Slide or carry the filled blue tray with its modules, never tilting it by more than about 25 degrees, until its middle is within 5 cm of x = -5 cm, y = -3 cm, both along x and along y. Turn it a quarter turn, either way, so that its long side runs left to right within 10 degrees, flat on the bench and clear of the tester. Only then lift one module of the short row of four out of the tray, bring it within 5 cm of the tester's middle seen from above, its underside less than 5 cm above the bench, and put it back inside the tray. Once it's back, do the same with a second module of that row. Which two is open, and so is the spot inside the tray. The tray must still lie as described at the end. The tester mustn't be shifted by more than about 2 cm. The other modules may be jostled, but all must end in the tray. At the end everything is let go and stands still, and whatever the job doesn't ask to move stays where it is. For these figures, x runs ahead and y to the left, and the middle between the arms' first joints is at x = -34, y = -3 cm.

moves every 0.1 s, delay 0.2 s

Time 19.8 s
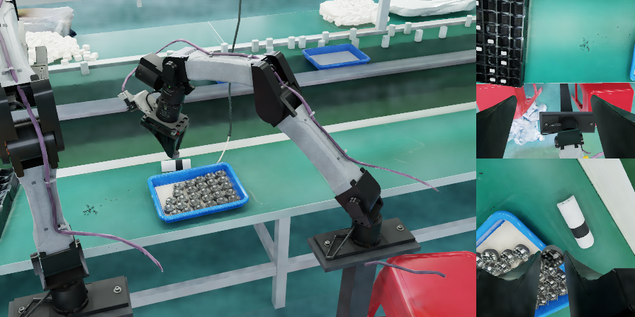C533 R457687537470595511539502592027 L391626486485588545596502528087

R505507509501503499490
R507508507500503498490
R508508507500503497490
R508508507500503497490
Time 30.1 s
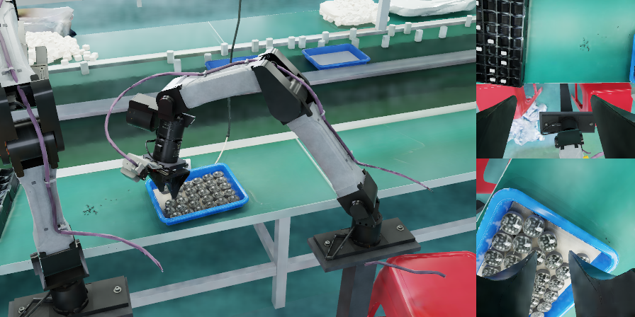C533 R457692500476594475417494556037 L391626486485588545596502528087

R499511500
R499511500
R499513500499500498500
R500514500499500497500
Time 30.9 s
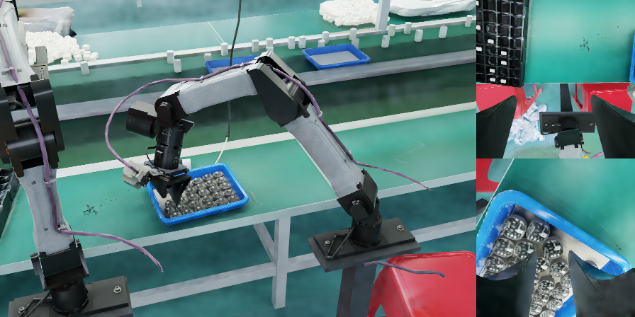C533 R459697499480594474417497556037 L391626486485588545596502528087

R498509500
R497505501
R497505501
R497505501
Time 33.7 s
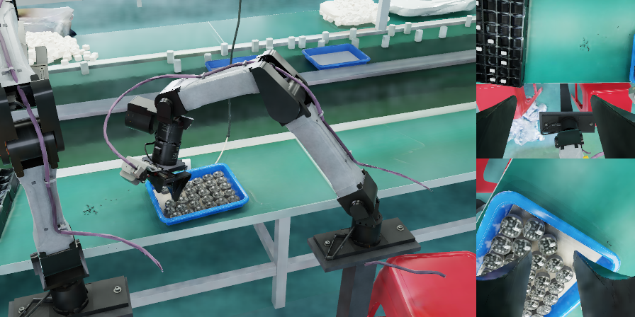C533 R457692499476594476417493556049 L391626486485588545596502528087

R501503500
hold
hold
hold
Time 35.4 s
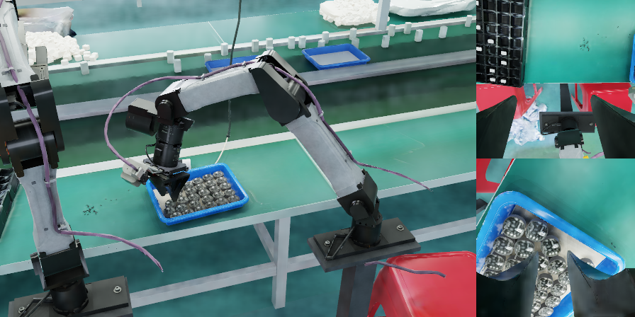C533 R458695499478594475417496556033 L391626486485588545596502528087

R501515500499500496500
R500514501499500497500
R500513501499500497500
R500513501499501497500
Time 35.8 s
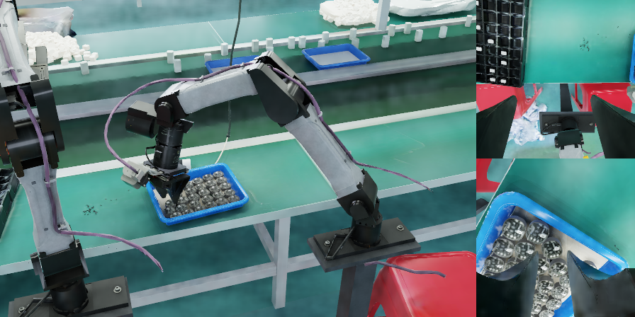C533 R458696499479594475417496556033 L391626486485588545596502528087

R500513501499501497500
R500511501
R499505501
hold
hold
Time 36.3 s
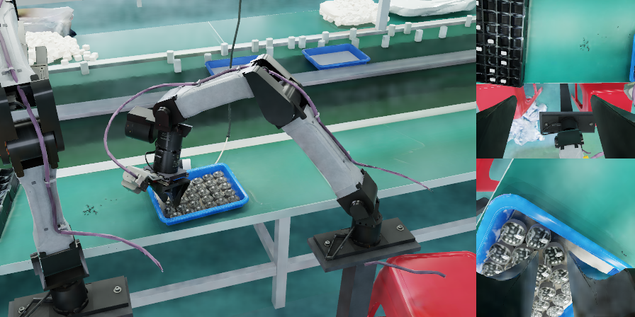C533 R459699499482595474417499556033 L391626486485588545596502528087

hold
hold
hold
R500499500500500500479
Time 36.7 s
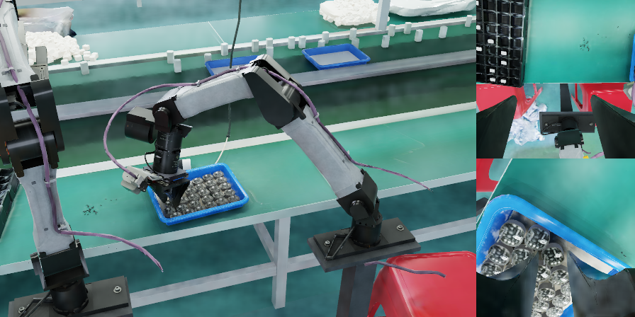C533 R458699499481595474417499556033 L391626486485588545596502528087

R500500500500500500479
R499500501500500500488
R500500500500500500488
R500500500500500500488
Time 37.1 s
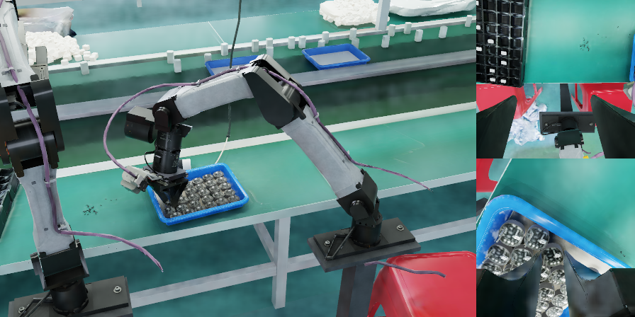C533 R458699499481595474417499556025 L391626486485588545596502528087

R499490500500500502490
R498481501501500504490
R494463503503500509490
R491445504504500514490
R492443523502510514490
R496450541499519511490
R502468558495528507490
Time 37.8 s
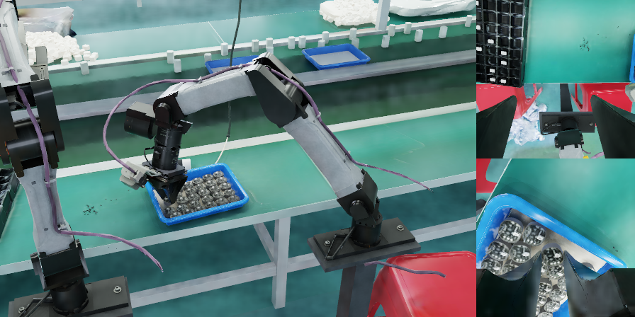C533 R456692500475594476418493557025 L391626486485588545596502528087

R506481565493533503490
R506492562491534501490
R505501559489534500490
R506510553488530499490
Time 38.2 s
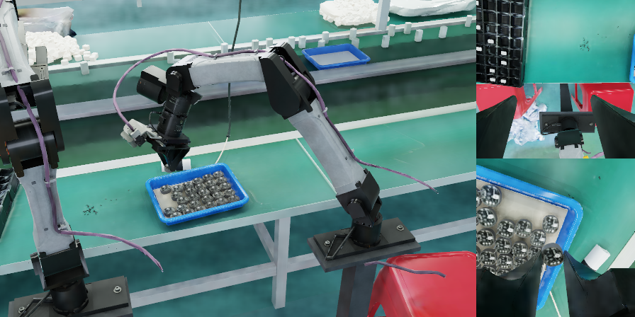C533 R457683521462591483441491580025 L391626486485588545596502528087

R506513549490527499490
R503515533493518500490
R501517518495510500490
R499510507497504501490
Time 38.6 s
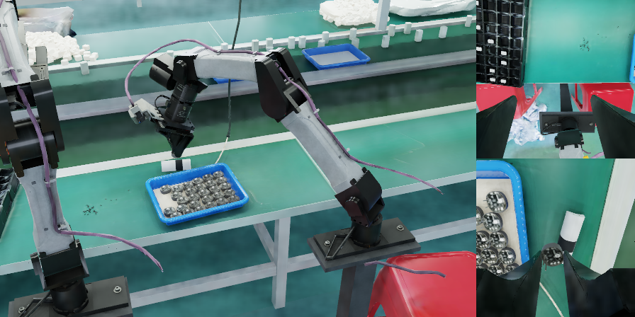C533 R459688539459590486468500595025 L391626486485588545596502528087

R497503503
R496498501
R497497501
R497498501
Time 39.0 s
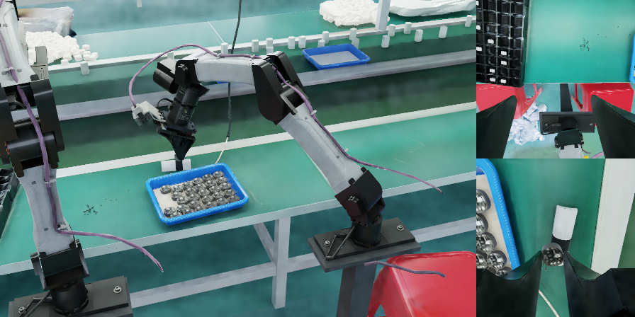C533 R459691540460590485471503596025 L391626486485588545596502528087

R498498502
R499498501
R500498501
hold
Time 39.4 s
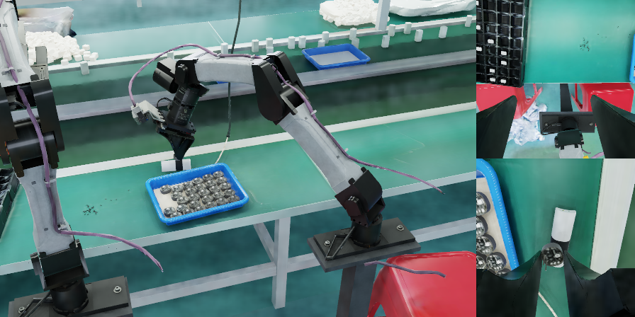C533 R459691540458590485471502596025 L391626486485588545596502528087

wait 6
R499489499502500502490
R498480498503500503490
R497478477504500503490
R495476457505500503490
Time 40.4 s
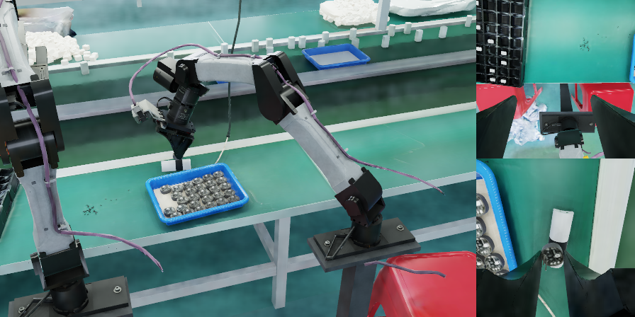C533 R458691541457589486471501596025 L391626486485588545596502528087

R494478438505501501490
R490483426504500500490
R493492424504502498490
R497497428504504496490
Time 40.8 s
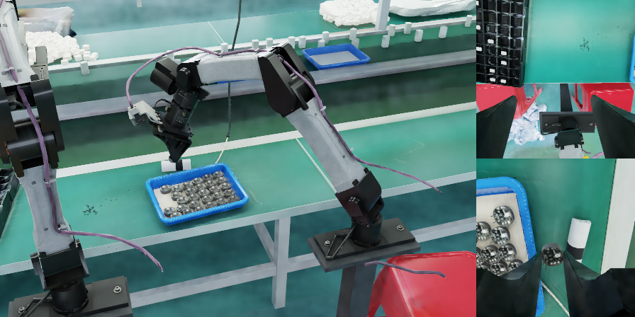C533 R455686525453588489469496595025 L391626486485588545596502528087

R502506443503505494490
R503512456503505493490
R507519478502505493490
R509523492502504492490
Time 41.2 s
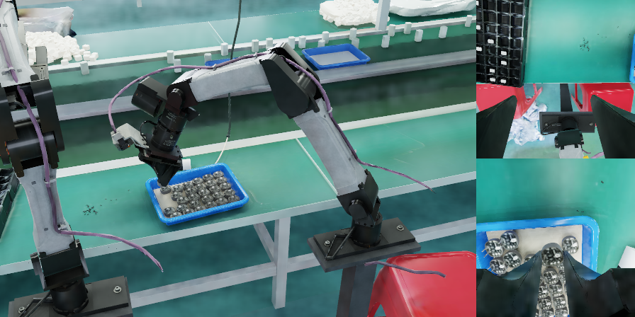C533 R453689504457590489469497595025 L391626486485588545596502528087

R508521498502503493490
R507522498501502493490
R508524498501501492490
R507524497501500493490
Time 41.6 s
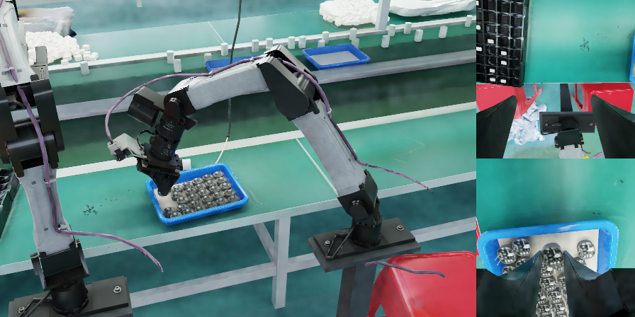C533 R454692502460591491472497596025 L391626486485588545596502528087

R507522498501500493490
R507521498501500493490
R506518498501500494490
R505515498501500495490
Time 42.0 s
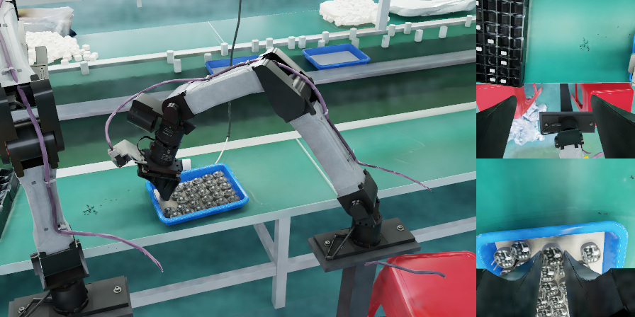C533 R454696502463592490472499596025 L391626486485588545596502528087

R505511498502500496490
R504510498502500496490
R505510498502500496490
R504510498502500496490
R504510498501500496490
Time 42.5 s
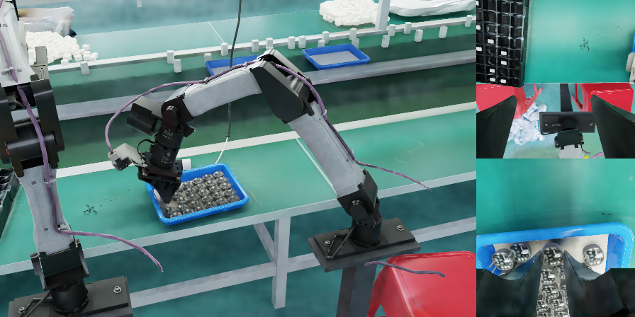C533 R455697502464593490472499596025 L391626486485588545596502528087

R504508497500500497490
R503504498
R502501498
R502501498
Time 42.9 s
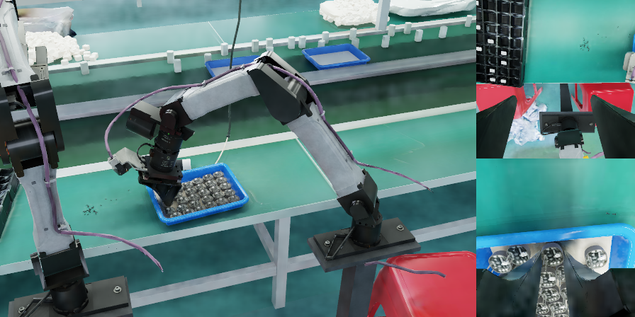C533 R455699502466594491472499596025 L391626486485588545596502528087

R502501498
R501501498
R501501498
R501501498
R501501499
R501501499
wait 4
R501501499500500500514
R500501499500499500510
R501500499500499500506
R498498501
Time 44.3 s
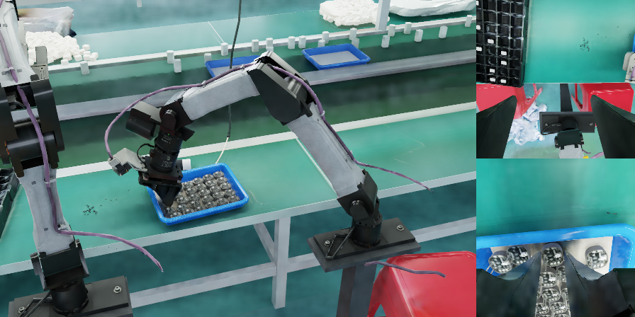C533 R456700501467594491472500596035 L391626486485588545596502528087

R498498501
R498498501
R497490501501500503500
R496482502501500504500
R493466503503500508500
R491451503504500512500
R498435501503502512500
R507426499501504510500
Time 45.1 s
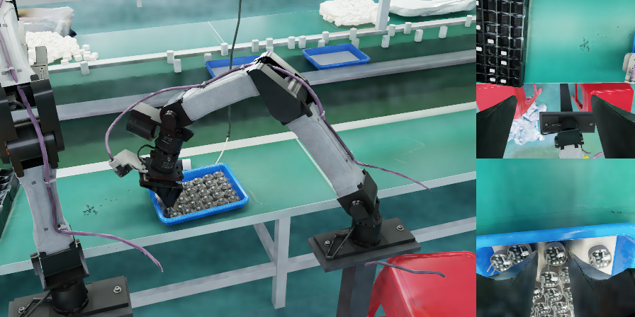C533 R456698501466594491472499596034 L391626486485588545596502528087

R514429497498506507500
R516436496497507505500
R509447499497507506540
R503452502499506508540
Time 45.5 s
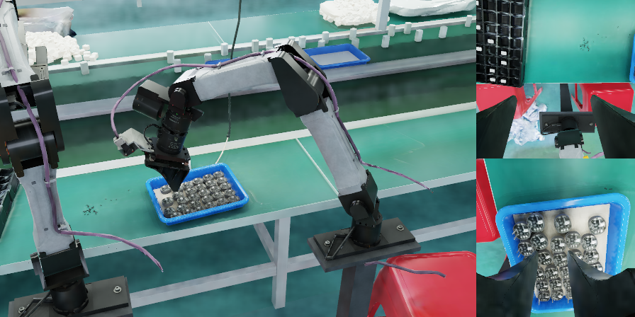C533 R463683498467594490475502597034 L391626486485588545596502528087

R497460504500504509536
R494466506501503509514
R492470507502503509508
R493471508502503508500
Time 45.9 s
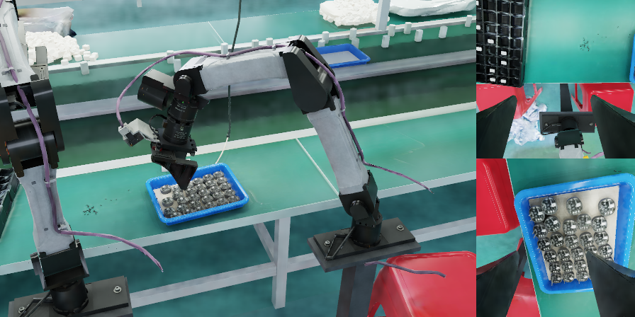C533 R465678497467594488477504597086 L391626486485588545596502528087

R493471508502503508500
R493471508502502508500
R494476507502502508500
R497484505501501505500
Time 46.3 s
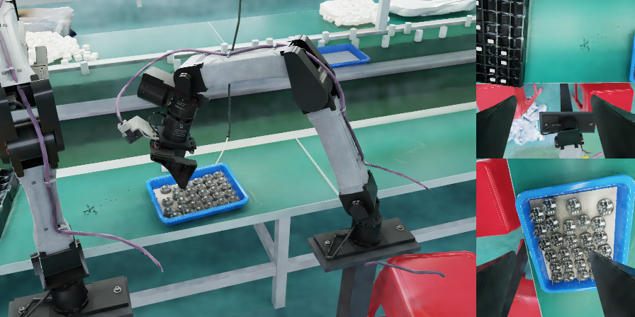C533 R464675497464593489479503598086 L391626486485588545596502528087

R498494502
R498501501
R499503500
R499503501
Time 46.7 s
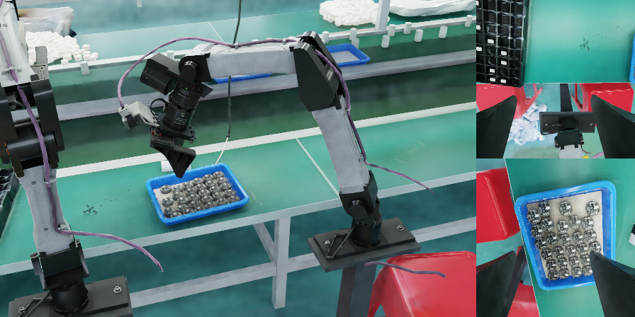C533 R464670498460591490479501598086 L391626486485588545596502528087

R500503501
R500503501
R500503500
R499503500
R500503500
R500503500
R500503500
R500503500
R500503500
R500503500
R500503500
R500503500
R500503500
R500503500
R500503500
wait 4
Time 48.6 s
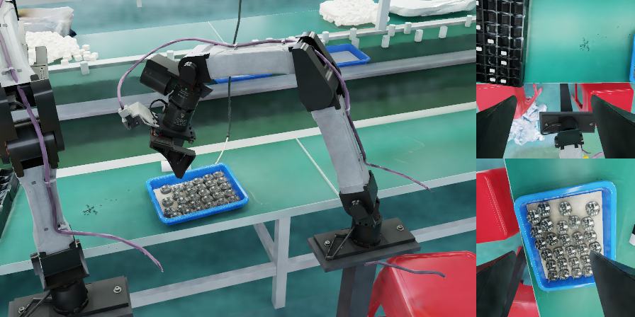C533 R464671499460591490480501598086 L391626486485588545596502528087

hold
hold
hold
hold
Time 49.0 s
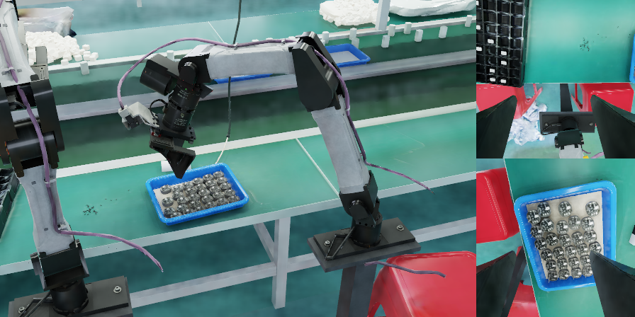C533 R464671499460591490480501598086 L391626486485588545596502528087

done
